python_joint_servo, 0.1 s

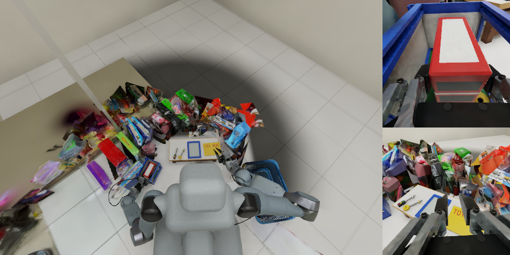R joints -79 17 -5 126 48 6 19, 403 -155 365, 80 47 -37, 50 -86 0, 20. L joints 84 -72 -58 -58 -9 -31 55, 323 388 82, 84 -40 -37, -43 -90 -1, 58. Camera -85 35 1647, 47 -1 -88, -3 -100 -1
right.servo_j([-1.377, 0.302, -0.083, 2.205, 0.831, 0.106, 0.328])
right.gripper.move(0.020)
left.servo_j([1.459, -1.264, -1.007, -1.005, -0.157, -0.535, 0.962])
left.gripper.move(0.058)

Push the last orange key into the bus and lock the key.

right.gripper.move(0.021)
left.servo_j([1.485, -1.262, -1.017, -1.021, -0.174, -0.535, 0.972])
left.gripper.move(0.065)
